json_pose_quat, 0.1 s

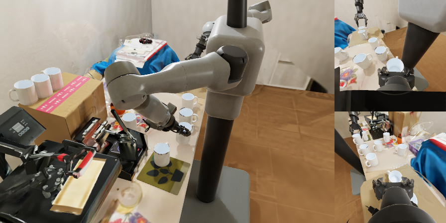R 252 -500 133, 29 54 -79, 88 -47 1, 89. L 158 59 101, -30 -61 -74, -89 46 -2, 78. Camera 7 920 918, 21 -75 -62, -96 -27 1
{"right": {"position": [0.252, -0.500, 0.133], "rotation": [0.164, -0.809, -0.490, -0.280], "gripper": 0.089}, "left": {"position": [0.158, 0.059, 0.101], "rotation": [0.304, 0.480, -0.799, 0.197], "gripper": 0.078}}

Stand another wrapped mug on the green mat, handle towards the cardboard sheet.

{"right": {"position": [0.227, -0.446, 0.131], "rotation": [0.173, -0.808, -0.482, -0.292]}, "left": {"position": [0.115, 0.112, 0.101], "rotation": [0.283, 0.596, -0.715, 0.233], "gripper": 0.037}}
